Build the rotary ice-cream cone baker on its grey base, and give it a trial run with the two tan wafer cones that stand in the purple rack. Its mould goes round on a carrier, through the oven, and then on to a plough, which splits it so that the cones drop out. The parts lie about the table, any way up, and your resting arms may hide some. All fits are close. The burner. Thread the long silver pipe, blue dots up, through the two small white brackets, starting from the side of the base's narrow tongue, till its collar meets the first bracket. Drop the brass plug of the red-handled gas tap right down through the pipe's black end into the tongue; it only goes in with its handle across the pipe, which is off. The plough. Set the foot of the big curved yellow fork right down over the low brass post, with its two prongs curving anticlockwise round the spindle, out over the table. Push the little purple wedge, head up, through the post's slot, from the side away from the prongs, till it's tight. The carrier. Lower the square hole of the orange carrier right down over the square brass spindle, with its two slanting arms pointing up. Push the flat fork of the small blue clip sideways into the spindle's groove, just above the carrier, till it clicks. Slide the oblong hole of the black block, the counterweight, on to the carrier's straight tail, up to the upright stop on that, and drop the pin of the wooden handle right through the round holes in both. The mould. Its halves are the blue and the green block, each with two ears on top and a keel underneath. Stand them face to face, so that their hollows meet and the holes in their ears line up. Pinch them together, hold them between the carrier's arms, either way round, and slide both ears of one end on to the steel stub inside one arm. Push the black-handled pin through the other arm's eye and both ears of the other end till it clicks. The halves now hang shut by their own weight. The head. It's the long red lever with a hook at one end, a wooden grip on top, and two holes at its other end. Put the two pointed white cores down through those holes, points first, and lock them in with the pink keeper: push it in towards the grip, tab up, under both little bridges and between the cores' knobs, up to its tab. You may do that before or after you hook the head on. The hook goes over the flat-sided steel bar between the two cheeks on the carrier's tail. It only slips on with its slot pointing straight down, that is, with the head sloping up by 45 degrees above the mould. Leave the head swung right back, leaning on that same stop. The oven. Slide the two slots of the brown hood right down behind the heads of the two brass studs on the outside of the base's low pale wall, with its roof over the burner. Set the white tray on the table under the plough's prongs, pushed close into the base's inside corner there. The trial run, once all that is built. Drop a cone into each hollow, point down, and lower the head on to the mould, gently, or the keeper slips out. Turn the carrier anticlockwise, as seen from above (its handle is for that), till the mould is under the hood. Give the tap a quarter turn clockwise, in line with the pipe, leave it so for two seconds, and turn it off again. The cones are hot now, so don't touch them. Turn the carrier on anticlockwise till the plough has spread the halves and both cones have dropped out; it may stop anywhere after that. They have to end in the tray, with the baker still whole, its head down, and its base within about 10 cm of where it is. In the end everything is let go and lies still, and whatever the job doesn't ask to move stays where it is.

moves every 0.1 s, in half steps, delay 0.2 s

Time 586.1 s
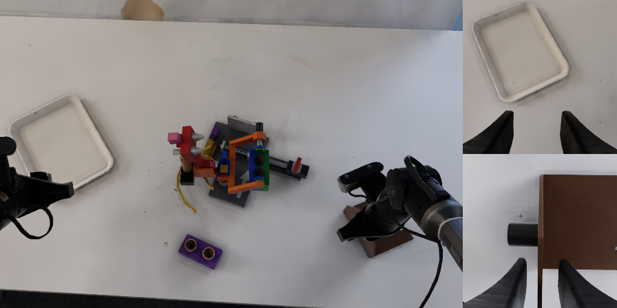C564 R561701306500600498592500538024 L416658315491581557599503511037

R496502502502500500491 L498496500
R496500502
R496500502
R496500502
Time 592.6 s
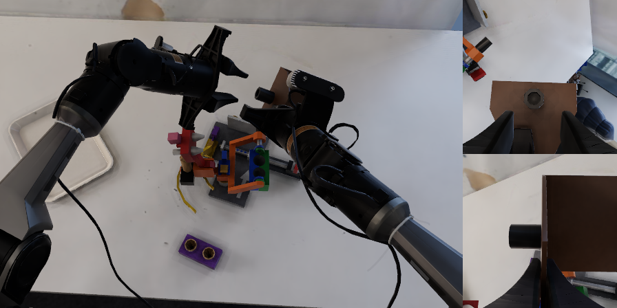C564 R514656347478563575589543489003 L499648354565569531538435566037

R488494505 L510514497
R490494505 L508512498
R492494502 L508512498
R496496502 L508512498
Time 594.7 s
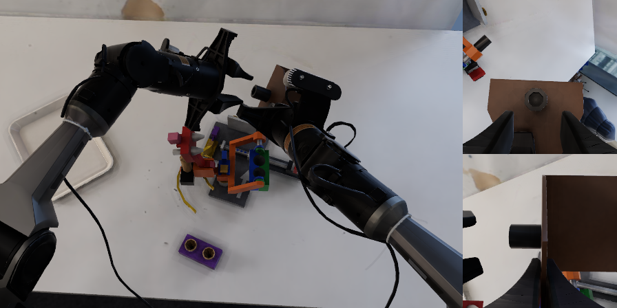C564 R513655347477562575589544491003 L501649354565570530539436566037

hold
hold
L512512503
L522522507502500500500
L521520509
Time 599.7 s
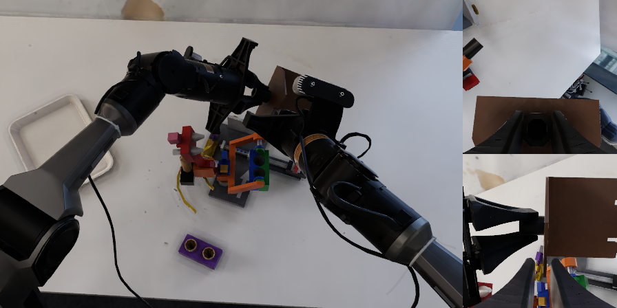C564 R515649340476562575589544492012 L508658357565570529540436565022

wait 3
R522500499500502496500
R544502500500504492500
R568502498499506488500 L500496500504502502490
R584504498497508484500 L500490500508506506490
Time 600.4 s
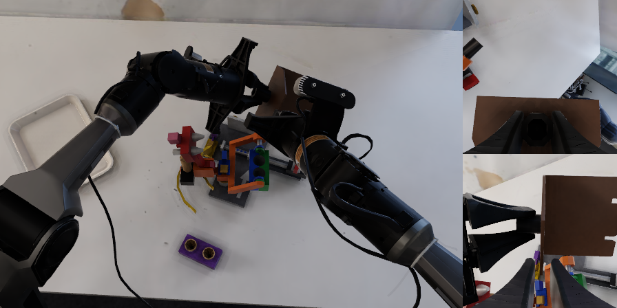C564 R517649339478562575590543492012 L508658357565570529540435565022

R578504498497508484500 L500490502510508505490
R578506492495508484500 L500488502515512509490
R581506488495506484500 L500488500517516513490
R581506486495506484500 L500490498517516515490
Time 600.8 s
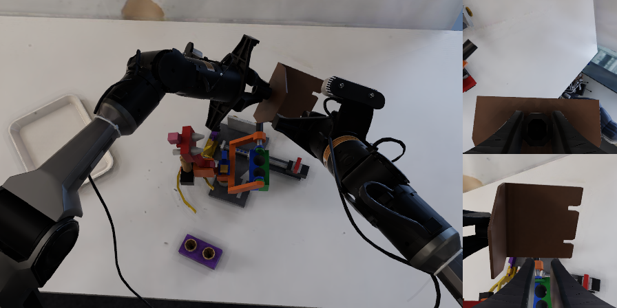C564 R530649339486565575593535487012 L509656358565569531542433561022

R583506482493506484500 L498496498517518517490
R583508476493506484500 L498502498519520521490
R579510474493504484500 L498506498517520521490
R576510468491504484500 L498510500517520521490
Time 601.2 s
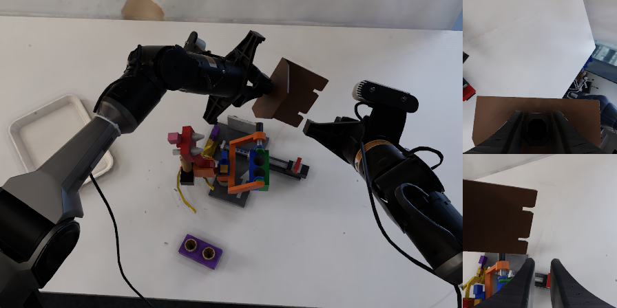C564 R544649335494568573595526483012 L509653358563570533552430550022

R576512464491504484500 L496516502515520523490
R572512462491504484500 L496520502515518523490
R570514458489502485500 L494524502513518525490
R570516452489500487500 L494526504513520525490
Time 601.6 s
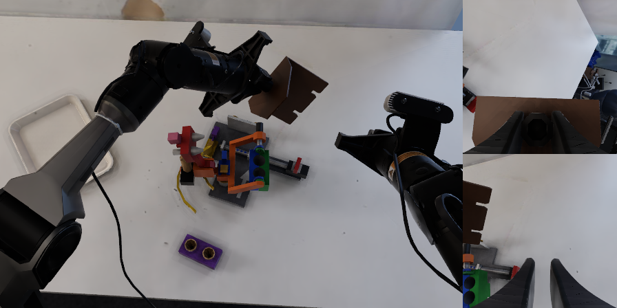C564 R557651329502571570597517481012 L509651359559572535562431536022

R563516451489500487500 L494524504513518525490
R559518445489498487500 L494524506513518525490
R555518441487498487500 L494522506515518525490
R551518441489496489500 L494522506513518525490
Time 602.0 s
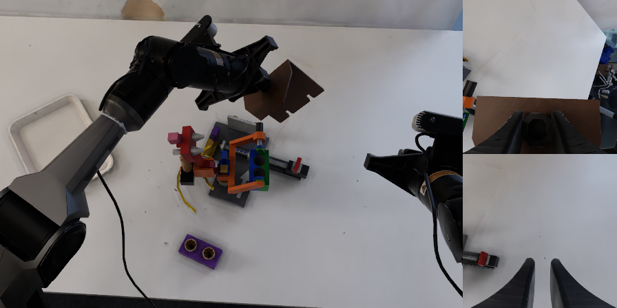C564 R568653321507575566598508480012 L508651359555575537573436524022

R539518446489496491500 L492522508516520529490
R531518450492496492500 L491522511518522533490
R522514461494496494500 L489520513520524535490
R516512469494496494500 L487520515522524537490
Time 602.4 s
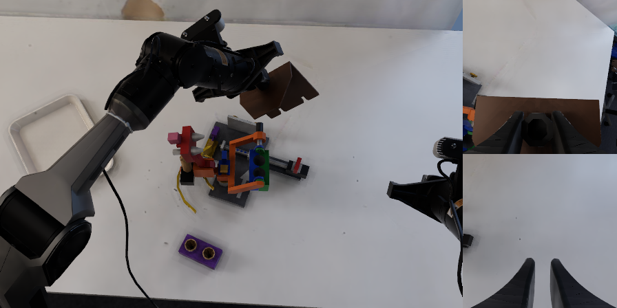C564 R575655311510578562598501482012 L508651361549578540582444510022

R511508479 L487518517522524537490
R507506486 L487516517522524539490
R506504492 L485518517520522539490
R504502498 L483520517518522541490
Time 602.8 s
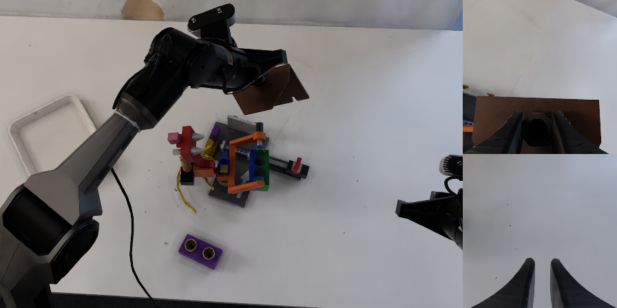C564 R577657307511579560599498484012 L506651363541580544590458491022

L481532519516522543490
L479542519512520543490
L479564515506518544490
L481576513500516542490
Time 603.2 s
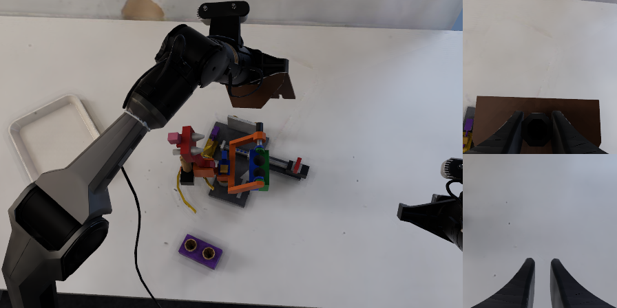C564 R577657306511579560599498485012 L504652365531582549595479476022

L484570509498512536490
L488566505497508526490
L490556503499506516490
L492550500499504510490
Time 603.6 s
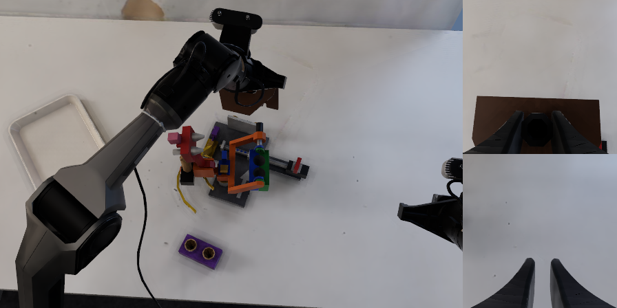C564 R578657306511579560599498484012 L503660367520585548595495469022

L494546500498502508490
L494534500498502506490
L494530500500502506490
L494530500
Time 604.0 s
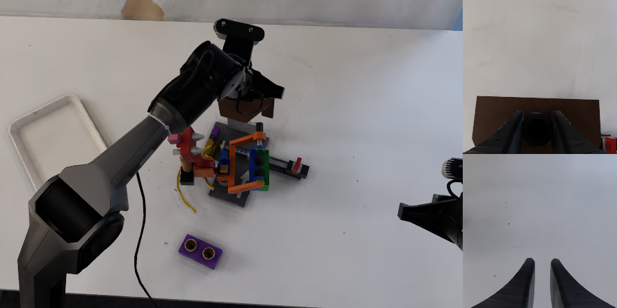C564 R578657306511579560599498484012 L502666366518586547595498468022

L494524500
L494520500
L494520500
L496518500
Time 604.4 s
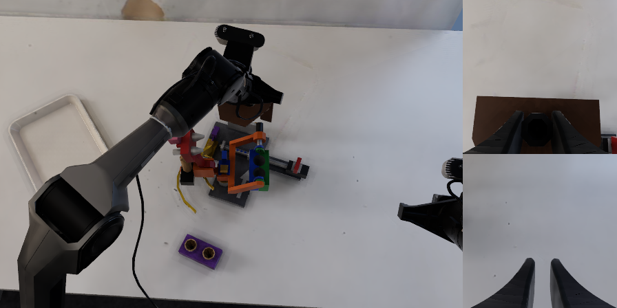C564 R578657306511579560599498484012 L502669366517587547594499467022

L496514500
L494510498
L494510500
L494510500
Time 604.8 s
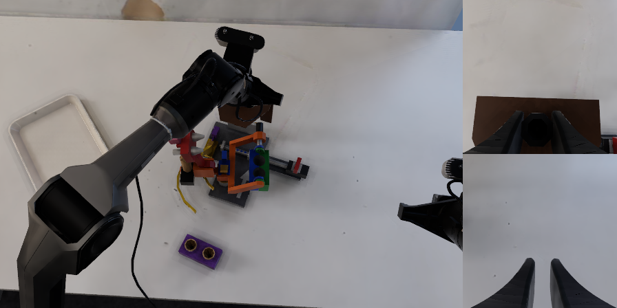C564 R578657306511579560599498484012 L502670366517586547594499467022

L494510500
L494510500
L494510500
L494510500
L494510500
L496508500
L498506500
L498504500
L500504498
hold
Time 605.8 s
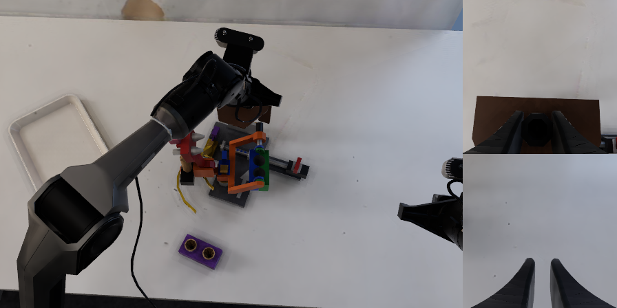C564 R578657306511579560599498484012 L501671366516587547594500467022

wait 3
L500504500
L500508500
L500510500
L500510500
L500508500
L500508500
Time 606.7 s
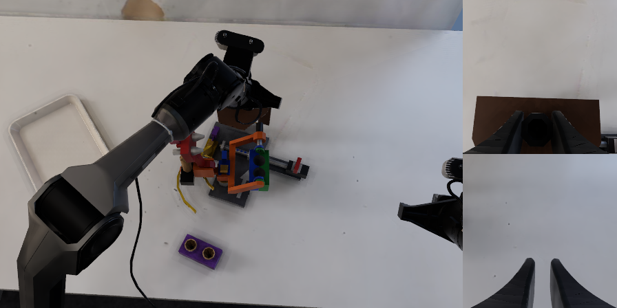C564 R578657306511579560599498484012 L501672366516587547594500467022

L500508498
L500506494
L498502494
L498502492
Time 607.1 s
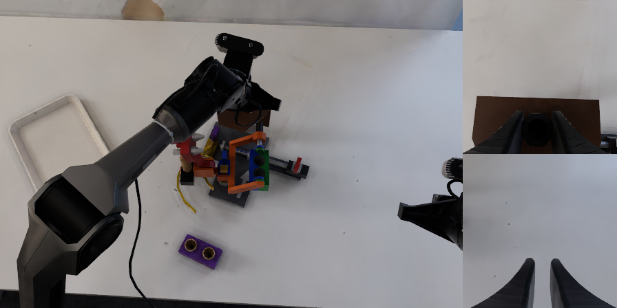C564 R578657306511579560599498484012 L501674366516587547594500467022

L498506494
L500508494
L500512496
L500514496
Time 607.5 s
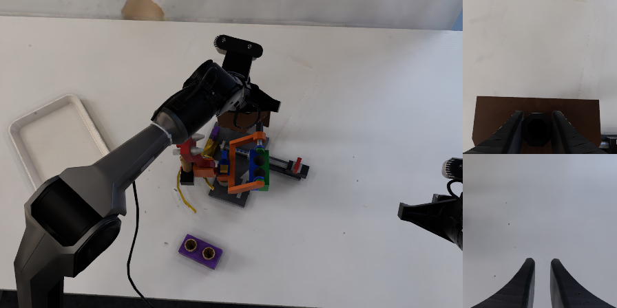C564 R578657306511579560599498484012 L501674366517586548594500467022

L498516496
L498516496
L498516496
L498516496
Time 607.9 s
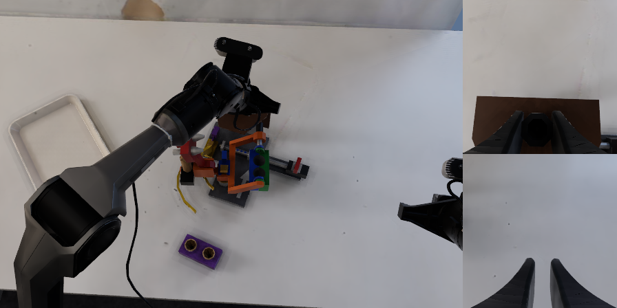C564 R578657306511579560599498484012 L501675366517586548594500467022

L498516496
L498516496
L498514496
L498512498
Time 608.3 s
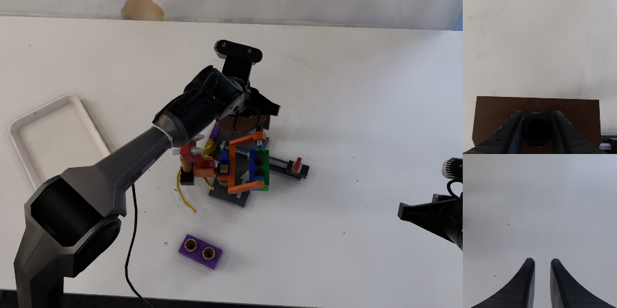C564 R578657306511579560599498484012 L501677366517586548594500467022

L498510496
L498508496
L498508496
L498508498
L498508498
L498508496
L498508496
L500508496
L498508498
L498508498
L500508496
L500512498
L500516500
L500520500
L500524500
L500524500
L500520500
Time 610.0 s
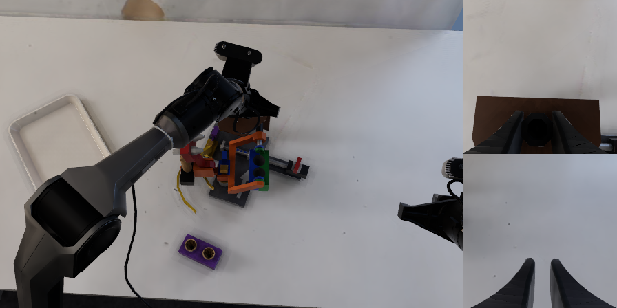C564 R578657306511579560599498484012 L501678365517586548594500467022

L500518500
L500516500
L500516500
L500516500
L500516500
L500514500
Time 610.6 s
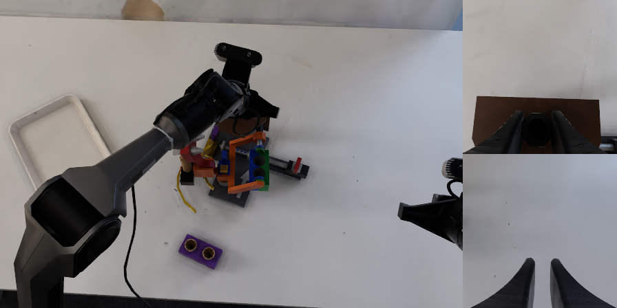C564 R578657306511579560599498484012 L501679366517586548594500467022

L500510498
L500506498
hold
hold
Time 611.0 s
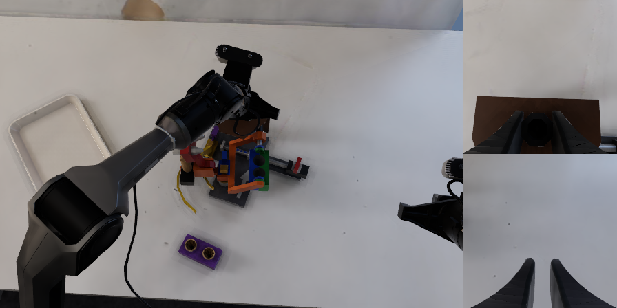C564 R578657306511579560599498484012 L501680366517586548594500467022

L500502498498500500514
L500502498498500500509
L495482486498500500506
L491462476
L461440476504500506500
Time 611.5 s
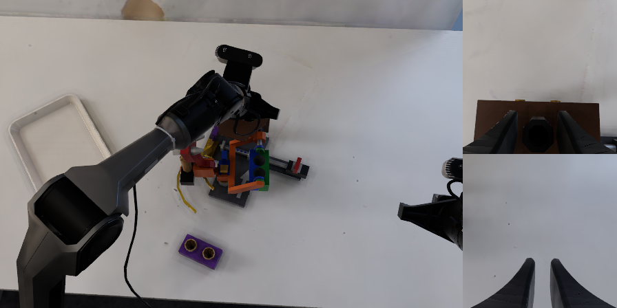C564 R578657306511579560599498484012 L501680366517586548594500467031

L431424482513502511500
L413432493517502517500
L404446505519504521500
L402458511519502521500
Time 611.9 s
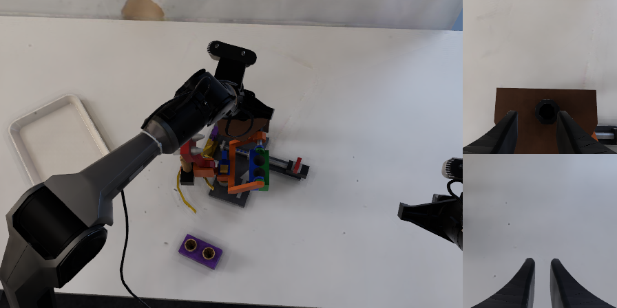C564 R578657306511579560599498484012 L495670362515584552594505466031

L430472510513502515500
L432470508515504515487
L424466506517506517487
L414460505519506519494
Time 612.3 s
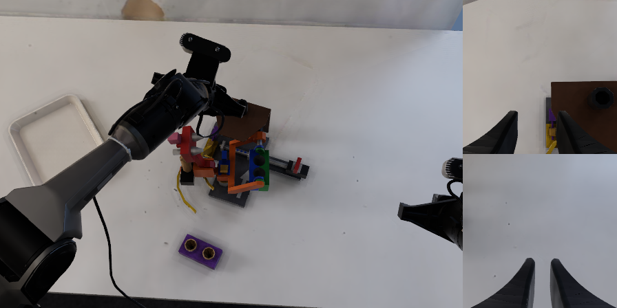C564 R578657306511579560599498484012 L482666363507581558593516466024

L434466507515504513500
L434468501515504515500
L426470496515506519500
L413466493517506523500
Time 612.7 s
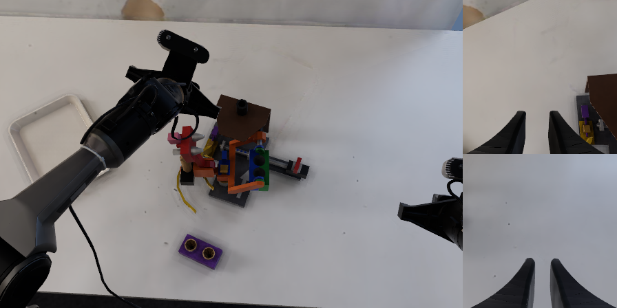C564 R578657306511579560599498484012 L471661363502577564590527465018

L432472498515504517500
L433472492515506519500
L427472486515506521500
L415470480517508527500
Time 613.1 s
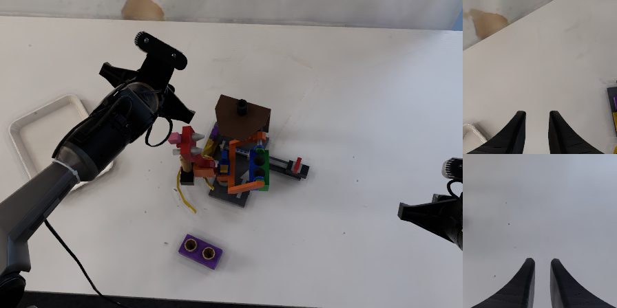C564 R578657306511579560599498484012 L460658362497572570585539464018

L435476489513506519500
L437484483511506521500
L431490476509508526500
L424492470509508528500
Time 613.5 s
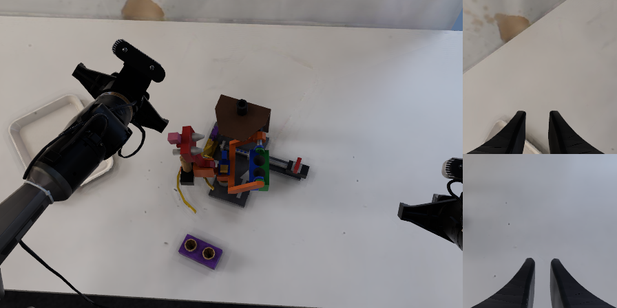C564 R578657306511579560599498484012 L450655359492566575578551463018

L430516470501508528500
L440540469495508526500
L448556469489506527500
L456566468485504523500
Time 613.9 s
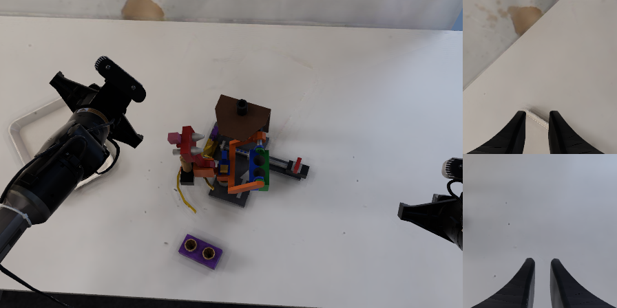C564 R578657306511579560599498484012 L439658353487564576568562460018

L464568470483504519500
L468572472481502517500
L477550481487502513500
L475554479485500513500
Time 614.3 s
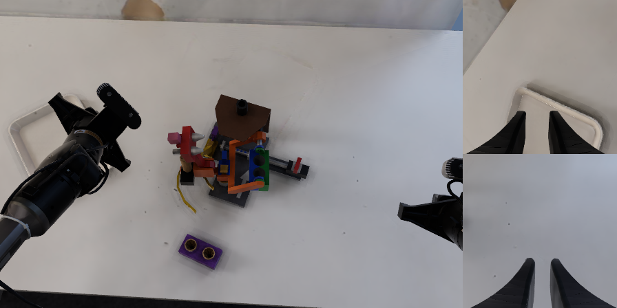C564 R578657306511579560599498484012 L434669348482569570559565452018

L473564473481500513500
L470578466477500515500
L475560473481500511500
L474558469481502511500
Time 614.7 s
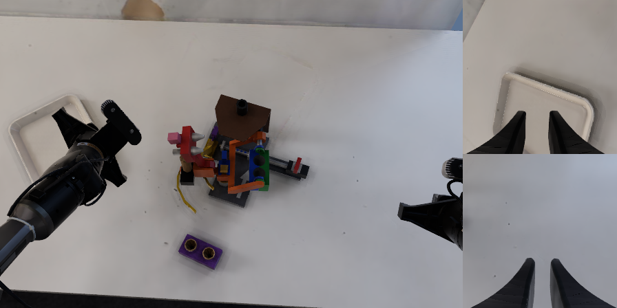C564 R578657306511579560599498484012 L431679343478574564555563445018

L472562465479502511500
L468574456475500513500
L472556465481500511500
L472550469483500511500
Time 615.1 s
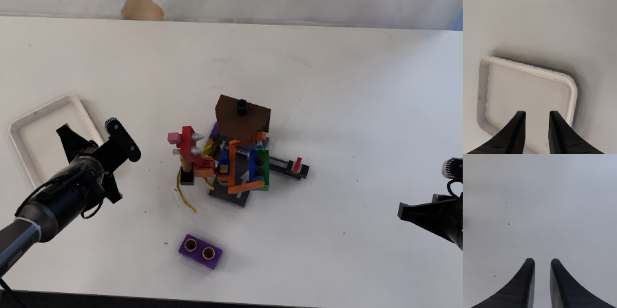C564 R578657306511579560599498484012 L427689338475579556550560438018

L475546473484500509500
L474546471484500509500
L475540475486500509500
L477534487492498506500
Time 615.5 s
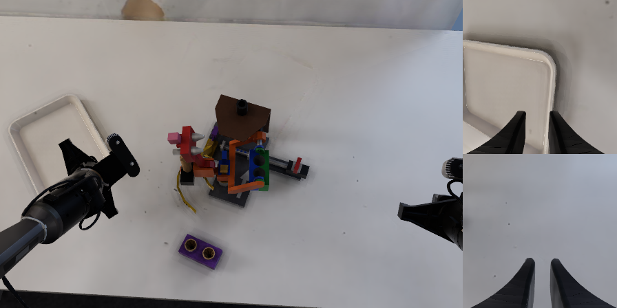C564 R578657306511579560599498484012 L425696333472583549547556432018

L482528499496498504500
L484524505
L484522505
L484520503
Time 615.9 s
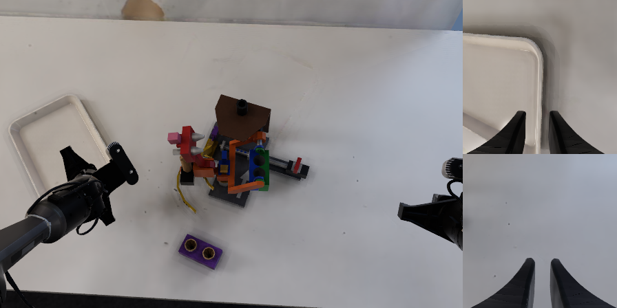C564 R578657306511579560599498484012 L423700332471583547545555430018

L484518503
L486518503
L486518503
L488512501
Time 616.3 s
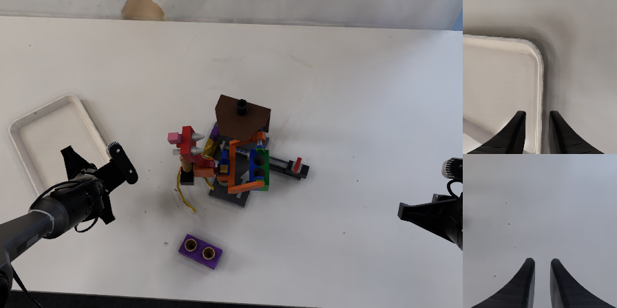C564 R578657306511579560599498484012 L422703334471583547545555430018

L488508497
L488506497
L488506495
L490506495
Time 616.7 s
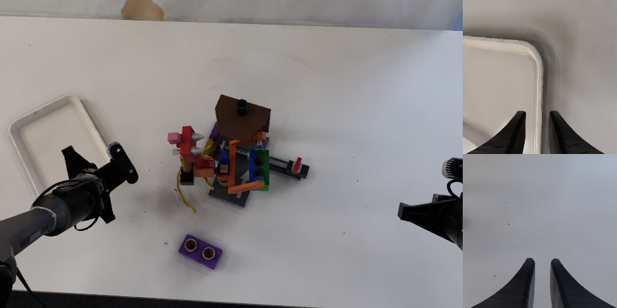C564 R578657306511579560599498484012 L422704334471583547545555430018

L490506495
L490506495
L490506495
L490506495
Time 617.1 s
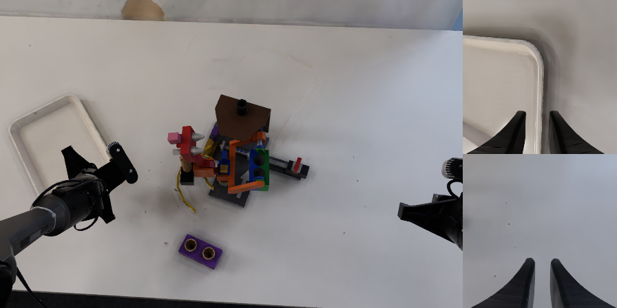C564 R578657306511579560599498484012 L422704334471583547545555430018

L490504497
L494502498
L496500498
L496500498
hold
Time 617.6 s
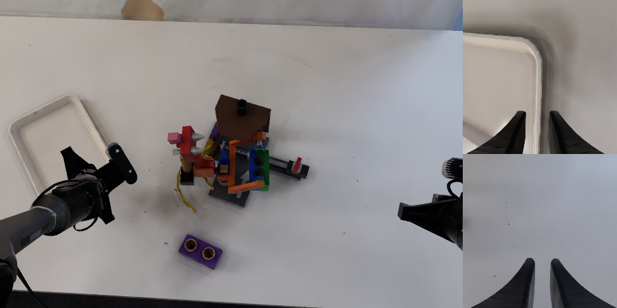C564 R578657306511579560599498484012 L421704334471583547546555430018

hold
hold
L496500498
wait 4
L492516508
L487532515
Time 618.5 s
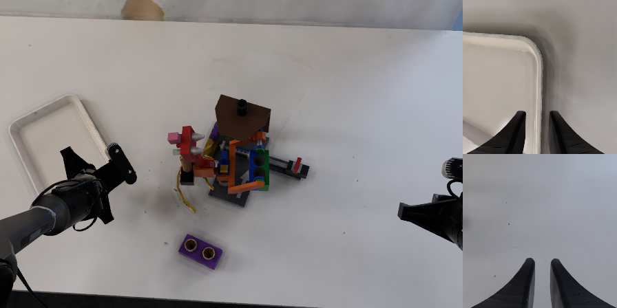C564 R578657306511579560599498484012 L421704334471583547545555430018

L485540521
L489542525
L493534522
L495524520
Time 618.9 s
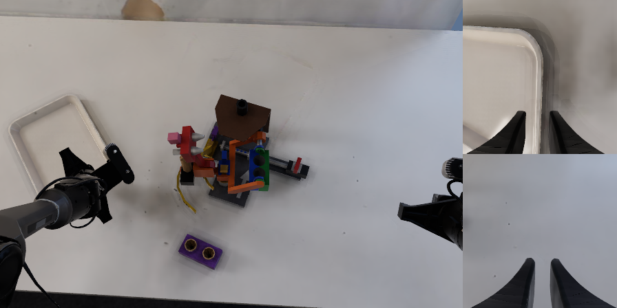C564 R578657306511579560599498484012 L418710336470584545546554430018

L499514520
L501508518
L503502518504500498481
L505498516504500498481
